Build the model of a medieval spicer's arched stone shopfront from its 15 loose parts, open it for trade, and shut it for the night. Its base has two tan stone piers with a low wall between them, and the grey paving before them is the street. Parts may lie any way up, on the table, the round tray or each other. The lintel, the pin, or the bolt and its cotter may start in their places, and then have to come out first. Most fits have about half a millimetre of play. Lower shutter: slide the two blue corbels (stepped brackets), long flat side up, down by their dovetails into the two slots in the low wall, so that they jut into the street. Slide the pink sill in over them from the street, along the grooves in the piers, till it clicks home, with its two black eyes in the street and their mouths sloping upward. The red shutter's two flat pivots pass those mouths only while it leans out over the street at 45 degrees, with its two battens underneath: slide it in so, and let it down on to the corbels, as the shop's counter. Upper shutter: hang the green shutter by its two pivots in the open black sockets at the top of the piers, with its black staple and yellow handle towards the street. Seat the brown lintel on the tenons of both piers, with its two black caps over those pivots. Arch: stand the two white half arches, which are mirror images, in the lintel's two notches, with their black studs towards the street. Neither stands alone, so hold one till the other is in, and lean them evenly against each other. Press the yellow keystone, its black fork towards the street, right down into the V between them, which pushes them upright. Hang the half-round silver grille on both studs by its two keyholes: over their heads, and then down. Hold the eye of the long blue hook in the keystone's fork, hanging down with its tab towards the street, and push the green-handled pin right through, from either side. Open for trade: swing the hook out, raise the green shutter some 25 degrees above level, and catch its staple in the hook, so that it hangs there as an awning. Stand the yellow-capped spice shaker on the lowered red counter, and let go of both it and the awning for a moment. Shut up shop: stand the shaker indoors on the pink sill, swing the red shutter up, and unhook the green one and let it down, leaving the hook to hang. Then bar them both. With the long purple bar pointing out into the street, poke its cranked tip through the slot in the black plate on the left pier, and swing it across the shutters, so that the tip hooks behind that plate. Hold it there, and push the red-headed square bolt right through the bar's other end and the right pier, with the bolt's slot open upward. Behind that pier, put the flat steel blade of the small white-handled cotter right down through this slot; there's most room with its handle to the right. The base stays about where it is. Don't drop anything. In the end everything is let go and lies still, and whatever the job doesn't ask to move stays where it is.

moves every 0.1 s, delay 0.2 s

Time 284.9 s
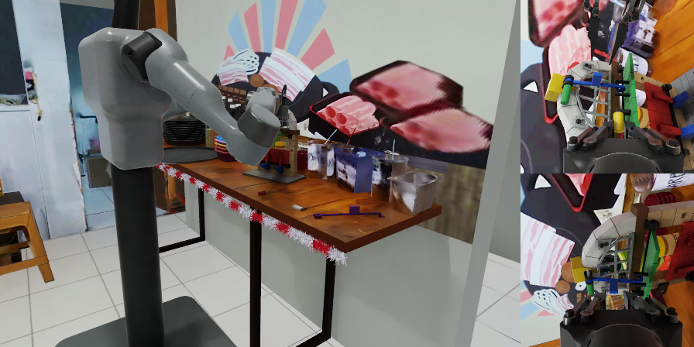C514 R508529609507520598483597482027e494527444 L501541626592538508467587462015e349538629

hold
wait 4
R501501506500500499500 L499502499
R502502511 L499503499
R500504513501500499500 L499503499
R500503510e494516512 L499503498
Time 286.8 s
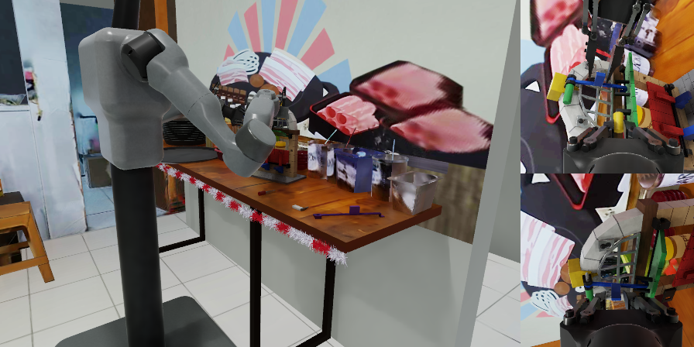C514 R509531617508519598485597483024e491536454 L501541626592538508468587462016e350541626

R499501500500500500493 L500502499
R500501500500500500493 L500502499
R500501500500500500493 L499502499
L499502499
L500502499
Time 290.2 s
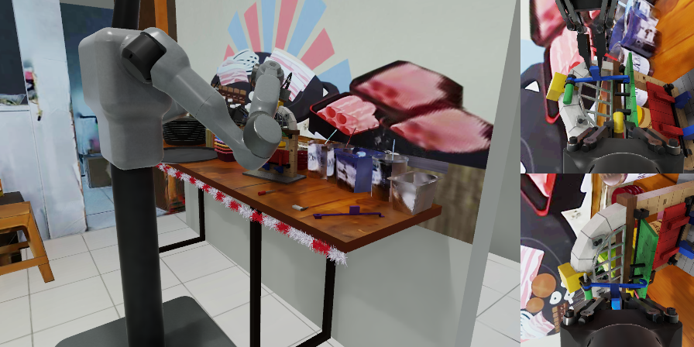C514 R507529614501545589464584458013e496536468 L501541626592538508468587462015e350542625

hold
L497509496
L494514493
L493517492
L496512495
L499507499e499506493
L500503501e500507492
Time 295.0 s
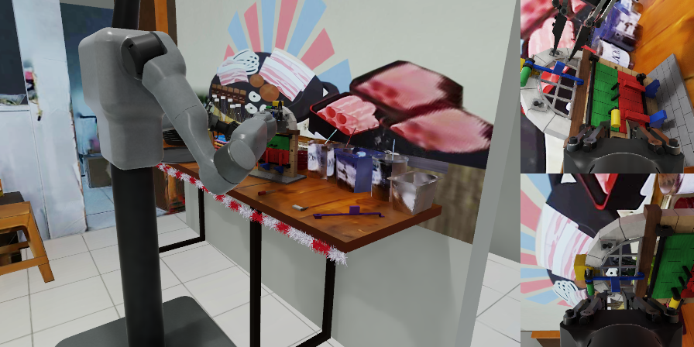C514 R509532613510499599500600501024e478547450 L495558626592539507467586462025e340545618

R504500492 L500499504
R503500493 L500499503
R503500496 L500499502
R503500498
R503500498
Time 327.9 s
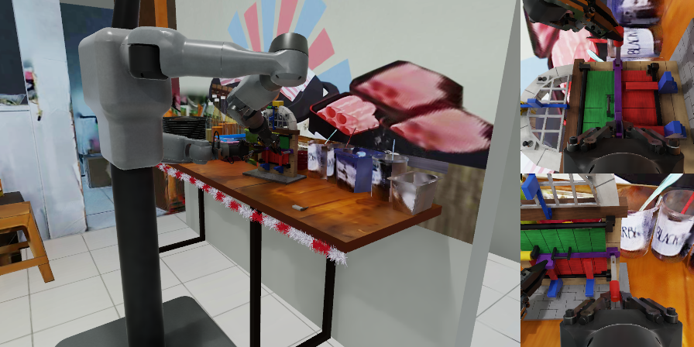C514 R521566594545570555577501436015e517485473 L509565623594500533500600501010e353552612

R503498506 Le495510481
R504498506
R503498506
R504498505
R504498506 Le497507485
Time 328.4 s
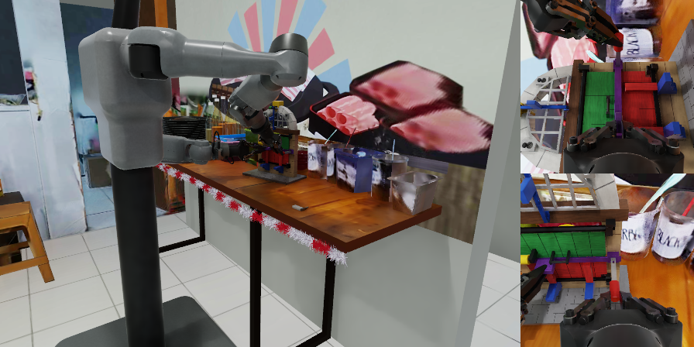C514 R523566596545570555577501436015e517485474 L509565623594500533500600501010e352555608

R504498506 Le496508482
R503498505
R502498503
R501498502
R501498501
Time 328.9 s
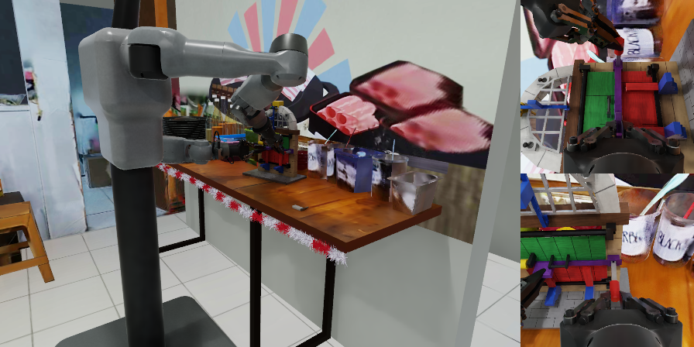C514 R524566598545570555577501436015e517485476 L509565623594500533500600501010e351557604

R500498501
R500498501
R501498501
R501498501
R500498501
R500498501
R500498501
R501498501
R501498501
R503498505
R506498508
R508498510
R508498510
R505498507
R505498506
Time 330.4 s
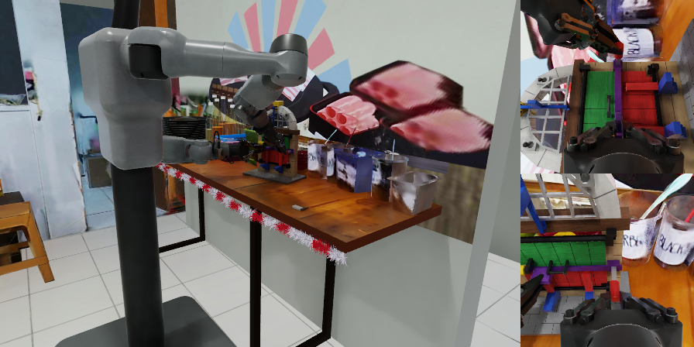C514 R526566600545570555577501436015e517485477 L509565623594500533500600501010e351557604

R505498507
R506498507
R504499505
R505498505
R505498506
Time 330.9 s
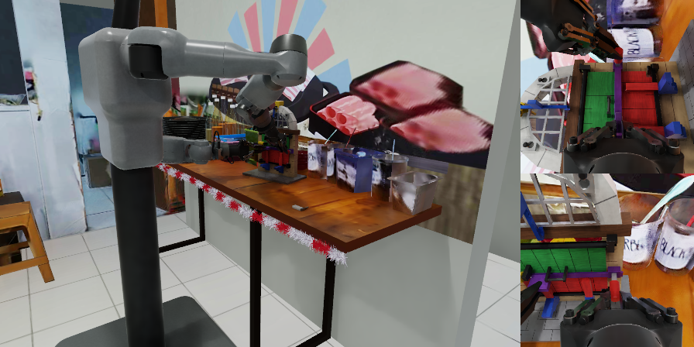C514 R528566602545570555577501436015e517485479 L509565623594500533500600501010e351557604

R506498507
R506498507
R505498505
R503498504
R503498503
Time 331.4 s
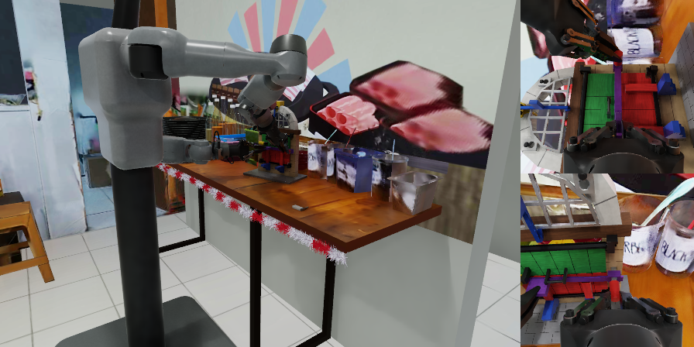C514 R530566604545571555577501436014e517485480 L509565623594500533500600501010e351557604

R503498503
R502498503
R502498503
R502498503
R502498503
R502498503
R502498503
R502498503
R502498503
R502498503
R502498502499500500490 L500500500500501500514
R502498502499499500490 L500500500500501500510
R502498502499498500490 L491500497500500500508
R502498501 L484500495e484503486
R501498500499499500490 L483501495e482503483
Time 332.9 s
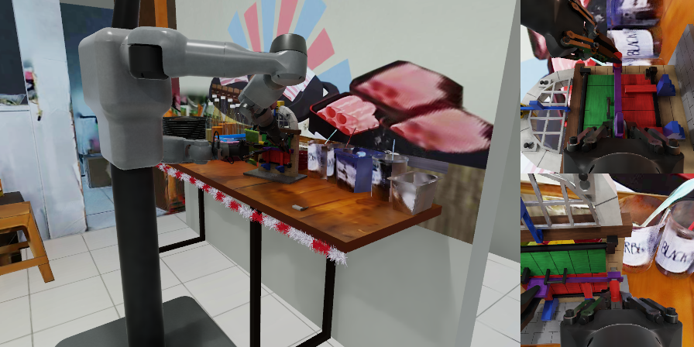C514 R530566604544571554577500437014e517484481 L509565622595500532500600501019e350557603

L490500499
L493498500
L492498500
L491499500e491502488
L492499501e492503486
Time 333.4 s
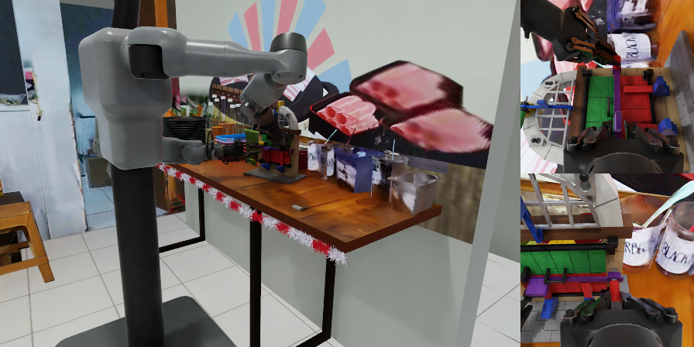C514 R530566604543572554578500438014e517483480 L503566619595500532500600500019e344557599

L493500500
L494499501
L494498501
L494499502
L496499502e496502491
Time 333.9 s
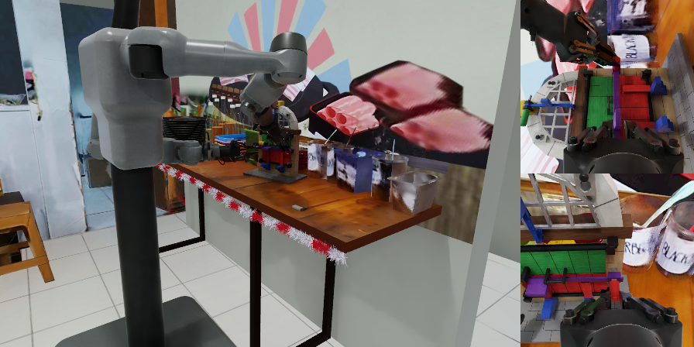C514 R530566604543572554578500438014e517483480 L500566618595500532500600500019e341558596

L498499503e498503491
L499499503
L499499503
hold
hold
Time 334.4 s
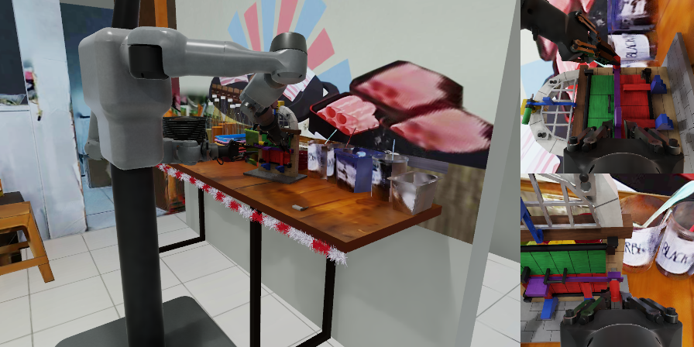C514 R530566604543572554578500438014e517483480 L499565619595500532500600501019e340558594

hold
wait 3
R502500502
R503500503
R503500504
R503500504500499500490
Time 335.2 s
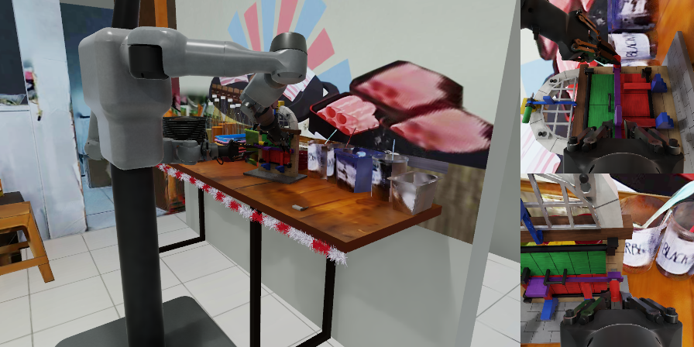C514 R530566605543572554578500438014e517483481 L498565619595500532500600501019e340558593

R503499504
R503499503
R501500502
hold
hold
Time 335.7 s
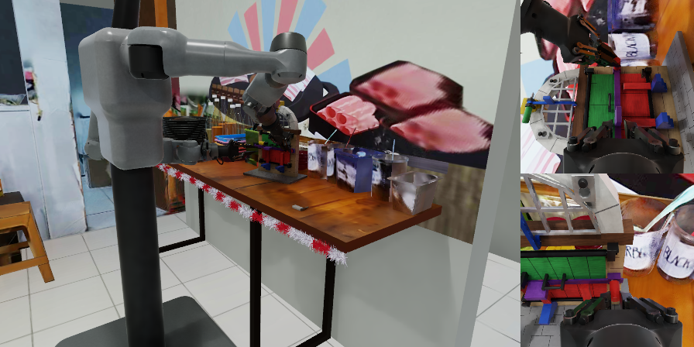C514 R532566606543572554579500439014e517483482 L498565619595500532500600501019e340558594

hold
R500500500500500501514 L496488502494503503500
R500500500500500501510 L492476504488507506500
R499501499500500500508 L490460509485509507500
R498505497 L491459510483510509500
R497506497 L493457512483509509500
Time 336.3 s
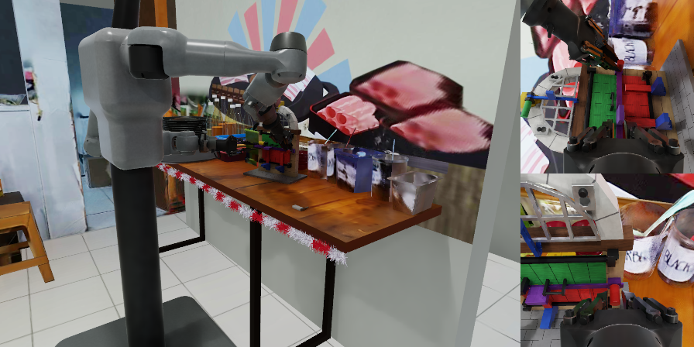C514 R533564607543571555579500438023e517483482 L495561620596514523490598484019e337554600

R497506496 L494460514484507509500
R497506496 L496464514484507510500
R497506496 L497467516484506511500
R493500492 L499469520484505513500
R489494487 L501472522484504514500
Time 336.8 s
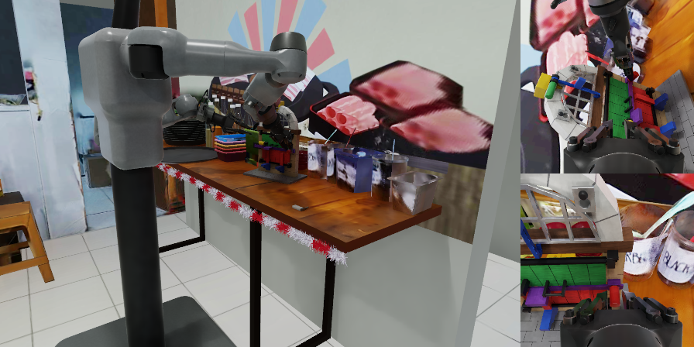C514 R533564607543571555579500438023e517483481 L492546623593536502468585458019e341547614

R487485482500499498500 L504472526484504515500
R486481479501498495500 L505476527482503517500
R487486478504496487511 L507479529483502518500
R489494477506495481511 L509483528483502519500
R485506475504494481508 L510486526484501518500e540452532
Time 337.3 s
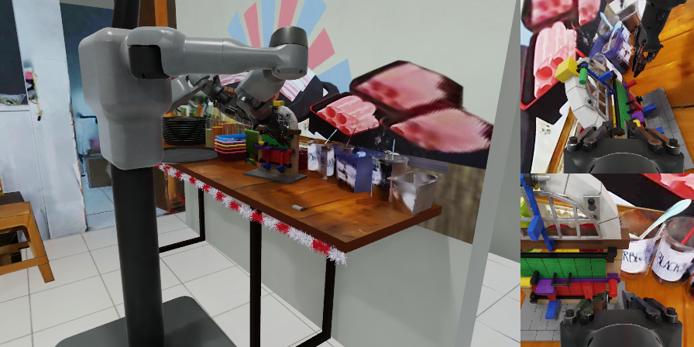C514 R529556601548566558580495440025e517481476 L492534632578558478442555440019e361536632

R486508476503493482500 L511489526486500518500e535449528
R488508478503493483500 L508494527489500517500
R491510478503493484500 L510494523490500516500
R491510478503493484500 L508499521492499514500e516439519
R493510478503493484500 L507500523495498512500
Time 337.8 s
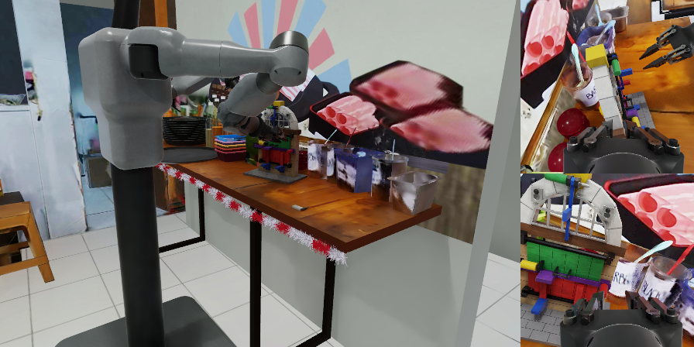C514 R524552592560535572580470448034e516485467 L496526642555572457427515433019e381511647

R493511479502492484500 L505503520496498510500
R496511478502492483500 L505501514497499508500
R497511478502492483500 L502502510499499504500
R497511478501492483500 L500501506
R498510478501491481500 L499501502e495486503
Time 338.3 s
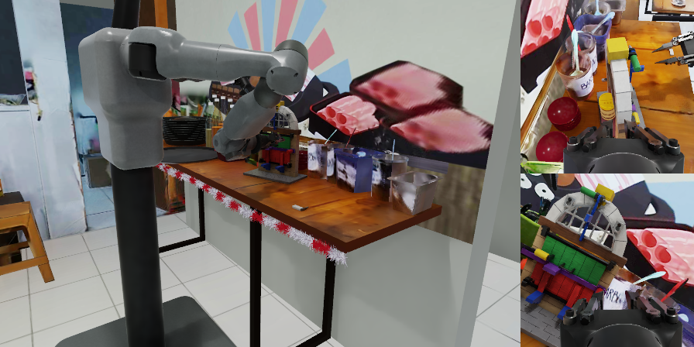C514 R521550586556511582575451456034e515489462 L499526648545575452427500432019e388491651

R498510477502489480500e493510479 L499500502e494483503
R499512476501488479500e492509478 L497501505
R502512475500488479500 L499501503
R502510477500487479500 L499500502
R502509477500487478500 Le497486502
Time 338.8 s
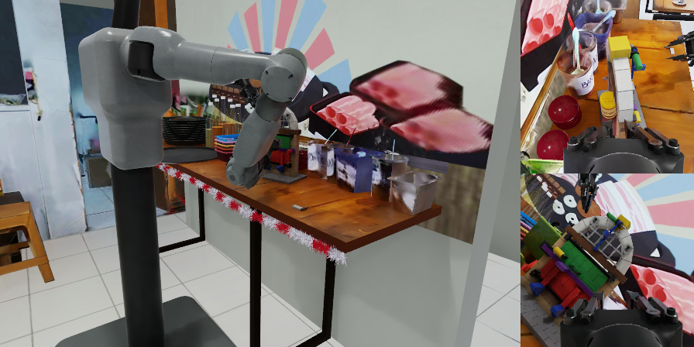C514 R518550577536488593561428467034e512492454 L499526649544576452427500432019e387486652

R502509478500486478500e495503487 L500500502e496483502
R502509480499485478500e495503487 L498501505
R506508486498493487500 L499501503
R507505494499500496500 L499500503
R501502499 L499499503
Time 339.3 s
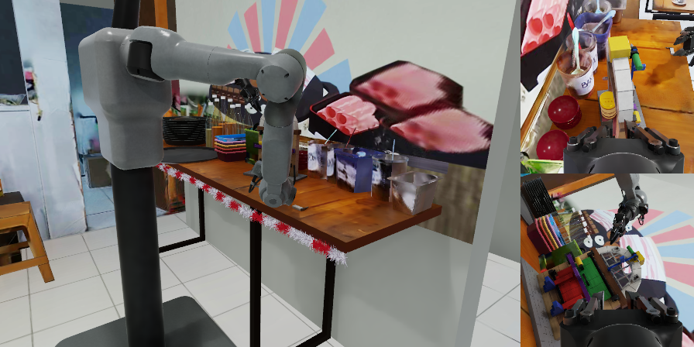C514 R516553568504479598538410479034e511493449 L499526648544576452427499432019e386482652

R500502499 L499499503
R500502499 L499500502
R500502499 L499500502
R500502499
R500502499
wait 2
R499502493499493491500
R497503486499486482500
R503504484498484478500
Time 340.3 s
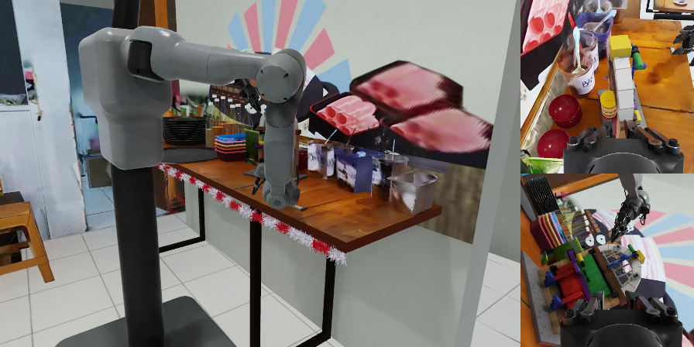C514 R516553567501479598535408480034e511492449 L499526649545576452427500431019e386482652

R503504485497483479500e500497499 Le499489500
R504503486497483479500e500497499 Le499487500
R507502486497484478500 L499501502
R505504486496484478500
R504502488496483479500
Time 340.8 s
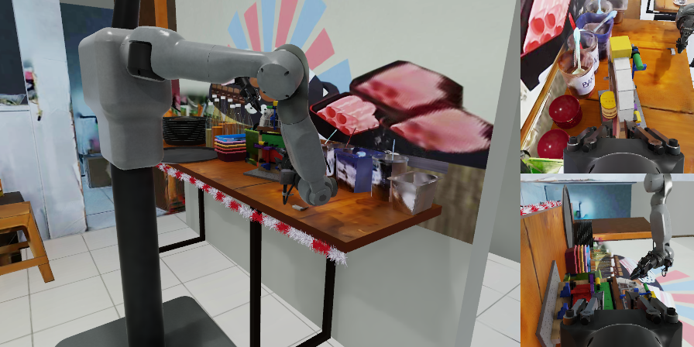C514 R514556558465490593504401490034e511490449 L499526649545576452428499431019e385479652

R504504488495483479500 Le500491500
R505504489495483479500e504487509 Le500489500
R505504489494483479500e504485508 L499501502
R506503490494484479500
R506503490494483479500
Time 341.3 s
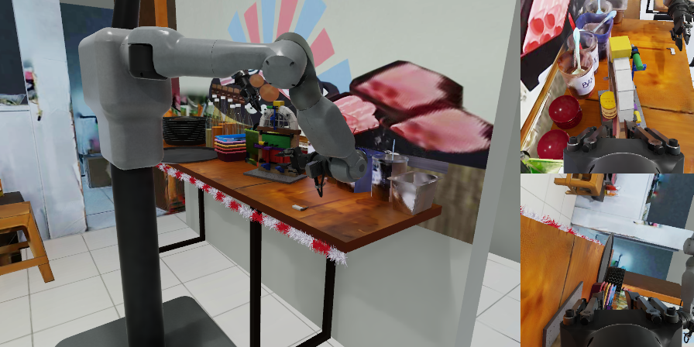C514 R514561550438516577469405496034e513484454 L499526649545576452427500431019e385476652

R505504490494483479500
R505504490493483479500 Le500490499
R504505490493483479500 Le500489499
R504505491493483479500 L499500502
R504505491492483479500
